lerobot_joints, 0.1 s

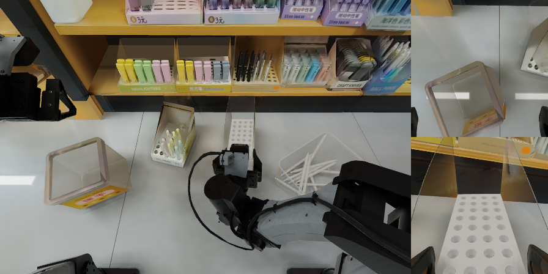R joints 59 105 29 48 68 13, 304 -76 86, 97 -20 -17, -17 -96 21, 76. L joints 14 76 98 -84 7 10, 273 320 299, 47 0 -88, 2 -100 1, 98. Camera 25 20 581, 56 0 -83, 0 -100 0
{"right_j1.pos": 58.9, "right_j2.pos": 104.5, "right_j3.pos": 29.3, "right_j4.pos": 48.1, "right_j5.pos": 68.3, "right_j6.pos": 13.5, "right_grip.pos": 77, "left_j1.pos": 13.5, "left_j2.pos": 76.5, "left_j3.pos": 97.5, "left_j4.pos": -83.8, "left_j5.pos": 6.5, "left_j6.pos": 10.4, "left_grip.pos": 100}

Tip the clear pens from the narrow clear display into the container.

{"right_j1.pos": 59.8, "right_j2.pos": 108.9, "right_j3.pos": 26.9, "right_j4.pos": 61.6, "right_j5.pos": 65.2, "right_j6.pos": 17.2, "right_grip.pos": 35, "left_j1.pos": 13.5, "left_j2.pos": 76.5, "left_j3.pos": 97.5, "left_j4.pos": -83.8, "left_j5.pos": 6.5, "left_j6.pos": 10.4, "left_grip.pos": 100}
